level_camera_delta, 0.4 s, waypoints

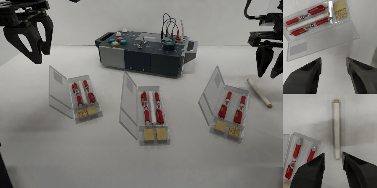R 351 232 414, 0 100 -1, 99 0 -14, 28. L -221 139 349, 0 100 1, 4 1 -100, 39. Camera 312, 0 59 81, 100 0 0

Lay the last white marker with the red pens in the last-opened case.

R514553515501494500499 L500500500500500500500
